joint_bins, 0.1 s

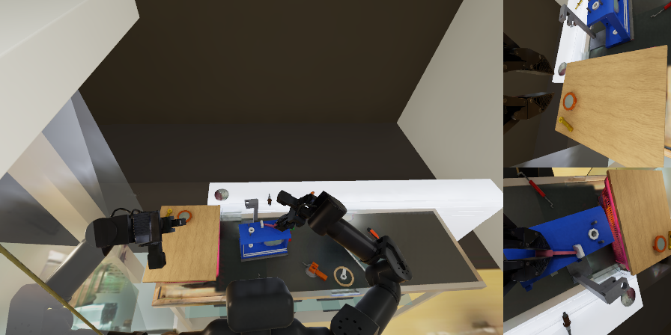R joints -70 -50 53 -116 -27 74 62, 479 -131 195, 14 47 -87, 96 -29 0, 12. L joints -115 84 -88 -120 -17 -46 -67, 435 279 314, 57 -16 -81, -1 98 -20, 31. Camera -85 24 1179, 68 -4 -73, -3 -100 2

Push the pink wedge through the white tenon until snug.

122 127 135 132 124 121 129 0 128 128 128 128 128 128 128 77
